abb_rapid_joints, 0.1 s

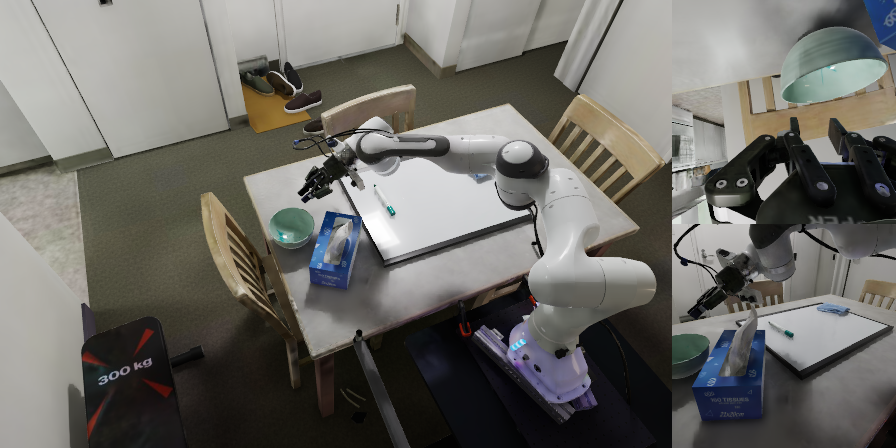R joints -23 85 70 -77 -19 138 -69, 679 430 138, -8 83 -55, -98 4 20, 37. Camera -252 703 1210, 57 -24 -78, -38 -93 0
MoveAbsJ [-22.5,84.5,70.0,-76.7,-18.6,138.2,-68.6], vmax, fine, tool0;
g_MoveTo 36.7;

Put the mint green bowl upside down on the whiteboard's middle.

MoveAbsJ [-18.2,85.8,68.7,-70.3,-15.5,135.7,-72.1], vmax, fine, tool0;
g_MoveTo 37.3;
